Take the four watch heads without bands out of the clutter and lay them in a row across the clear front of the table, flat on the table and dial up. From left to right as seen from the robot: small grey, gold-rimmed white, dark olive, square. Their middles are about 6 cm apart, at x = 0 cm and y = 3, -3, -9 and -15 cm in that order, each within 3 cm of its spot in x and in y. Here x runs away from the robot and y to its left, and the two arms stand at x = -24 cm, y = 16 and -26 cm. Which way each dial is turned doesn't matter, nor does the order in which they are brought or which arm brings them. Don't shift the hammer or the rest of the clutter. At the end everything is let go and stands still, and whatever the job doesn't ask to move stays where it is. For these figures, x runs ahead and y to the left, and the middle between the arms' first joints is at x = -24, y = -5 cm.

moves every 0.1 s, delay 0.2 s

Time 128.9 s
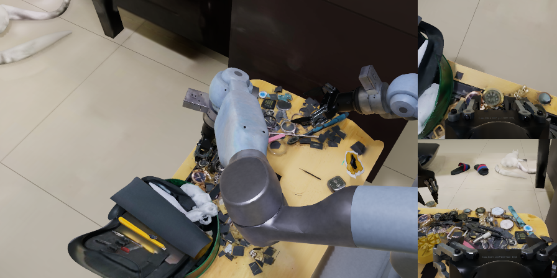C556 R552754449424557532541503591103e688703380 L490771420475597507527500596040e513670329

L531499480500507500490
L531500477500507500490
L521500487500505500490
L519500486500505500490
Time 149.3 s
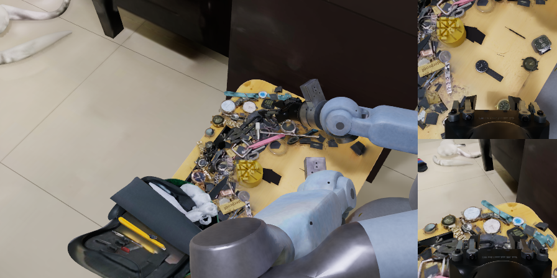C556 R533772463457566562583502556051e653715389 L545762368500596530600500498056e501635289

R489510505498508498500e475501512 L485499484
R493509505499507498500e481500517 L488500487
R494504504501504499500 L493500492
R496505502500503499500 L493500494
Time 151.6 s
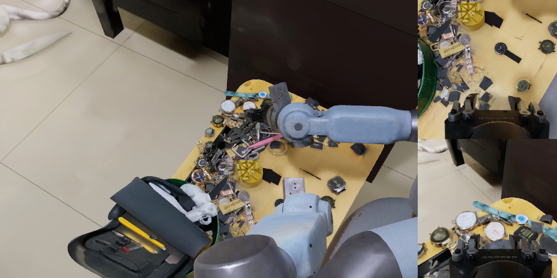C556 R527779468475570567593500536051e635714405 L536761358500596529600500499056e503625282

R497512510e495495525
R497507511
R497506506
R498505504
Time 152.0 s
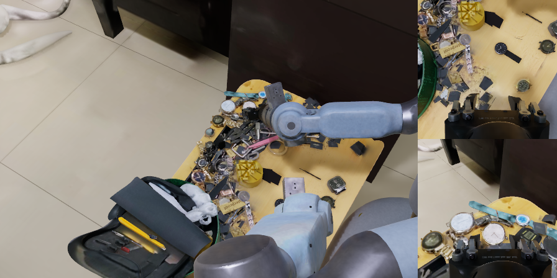C556 R525784473476570568594499534051e632713411 L536761358500596529600500499056e503625282

R499504503e499495519
R499502501500500501460e500496518
R500499502502499500460
R500501498500500500460
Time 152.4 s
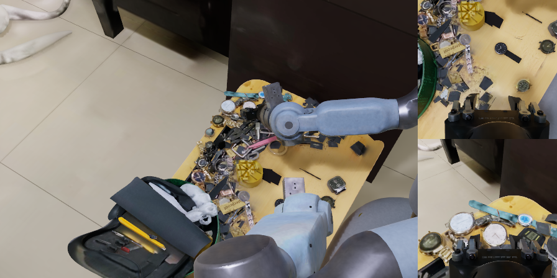C556 R525785474476569568594500534046e631712415 L536761358500596529600500499056e503625282

R500501499500500500460
R500500499500500500460
R500498499
R500497499
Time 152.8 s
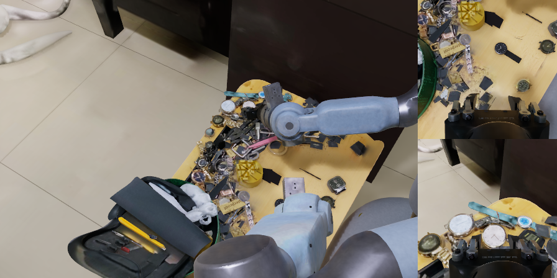C556 R525785474476569568594499534046e631712416 L536761358500596529600500499056e503625282

R499490499
R500485500e503496515
R500476499e505495518
R499469500
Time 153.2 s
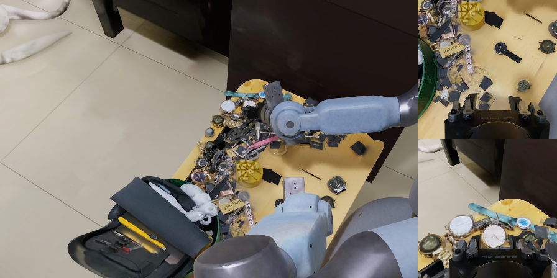C556 R526783473477570567594499533046e632711417 L536761358500596529600500499056e503625282

R496480496
R498493498
hold
hold
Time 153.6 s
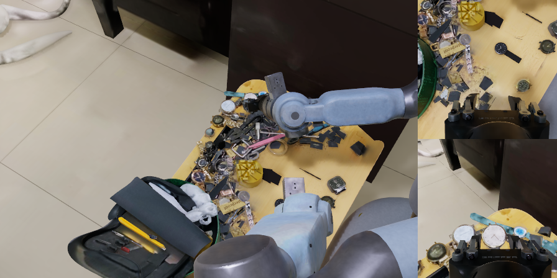C556 R525775473476569568594499534046e634711421 L536761358500596529600500499056e503625282

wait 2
R509496493
R519492486
R524492480
R526492477
R526492477
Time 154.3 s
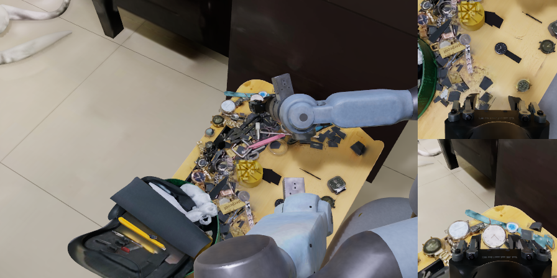C556 R532773469477569568594499533046e640711419 L536761358500596529600500499056e503625282

R526494478
R526495478
R528497477
R518497484e520502484
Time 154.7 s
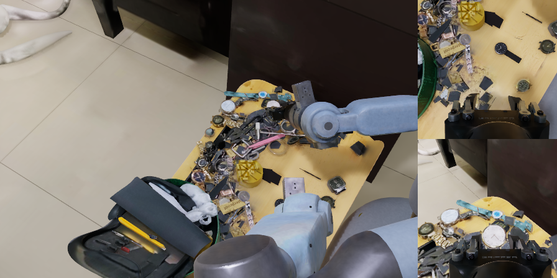C556 R544770460476569568594499534046e652712417 L536761358500596529600500499056e503625282

R518498484500492500490e533497490
R523498480499486501490
R530499480500483501490
R526498478500481501490
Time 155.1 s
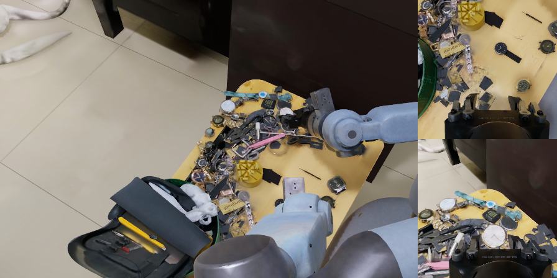C556 R553770454469569565590499543046e666710416 L536761358500596529600500499056e503625282

R526498478500481501490e551472516
R526498478500481501490e547469516
R526500478500481501490
R524499478501481501490
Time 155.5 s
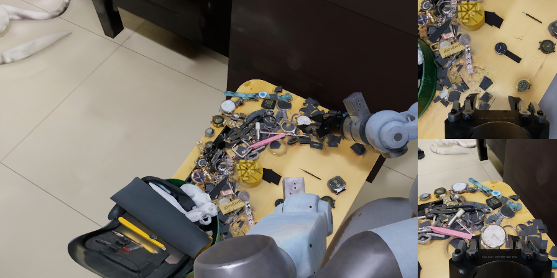C556 R565769444449568553572501569046e688696425 L536761358500596529600500499056e503625282

R523500473500481500490
R521500471500481500490
R516501469500482501490
R513502467500482501490
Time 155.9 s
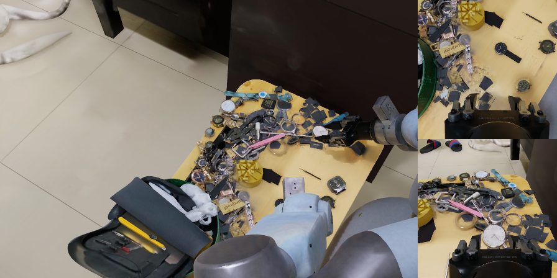C556 R573769436437567539553500585046e698684434 L536761358500596529600500499056e503625282

R508503466500481500490
R505503466500481500490
R500502466500481501490e501492507
R496503467500482501490e499497505
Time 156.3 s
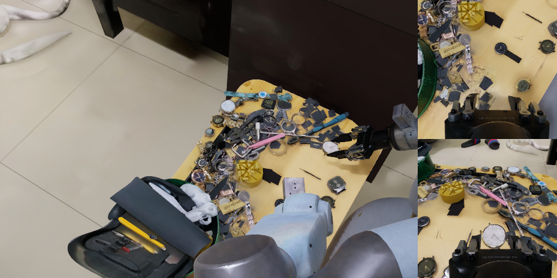C556 R576770422428566521528500596046e701675440 L536761358500596529600500499056e503625282

R494505470501482500490
R491504470501481500490
R490504469501482500490
R489504468501482500490
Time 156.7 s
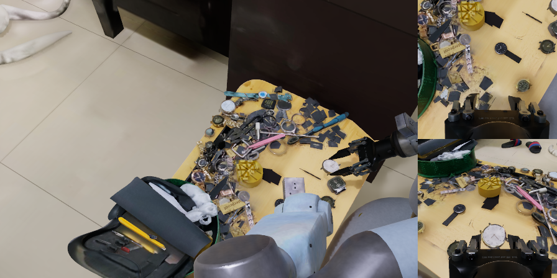C556 R574771408424565500500500600046e700674443 L536761358500596529600500499056e503625282

R492502480500490500490
R492503481500491499490
R491506470500486497490
R490504477500489499490
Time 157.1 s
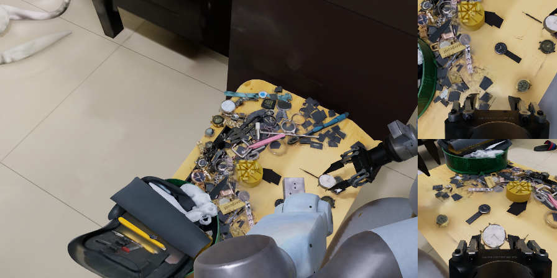C556 R570772397427566486480499598046e695677445 L536761358500596529600500499056e503625282

R489506479501489499490
R492512474501486498490
R490508478500489499490
R494512486500492499490e490513495
